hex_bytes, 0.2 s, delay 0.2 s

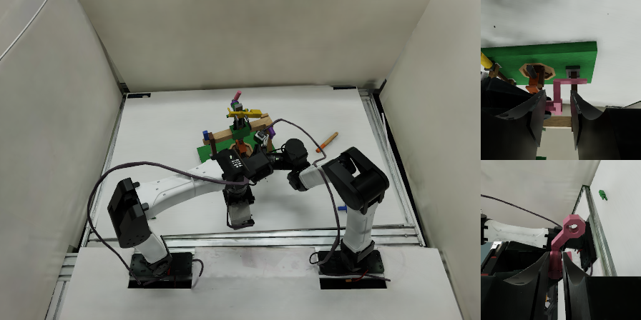R -30 784 442, -100 -1 1, -1 98 22, 13. L -42 788 401, -3 97 22, -97 3 -25, 28. Camera 964, -2 85 53, 100 3 0

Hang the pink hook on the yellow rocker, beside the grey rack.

800800800800800800FFF84680976E7EC8007FBA9A
